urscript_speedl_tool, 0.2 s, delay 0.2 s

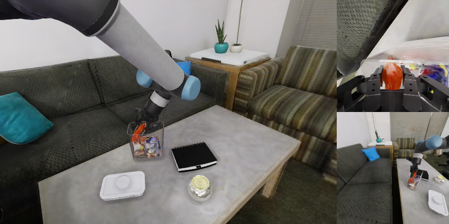R -136 445 654, -55 83 -11, 83 53 -16, 29. Camera 576, -1 48 88, 100 2 0

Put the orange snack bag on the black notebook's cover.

speedl(in_tool([0.002, 0.000, 0.001, 0.00, 0.00, 0.00]), a=5)
rq_move(168)
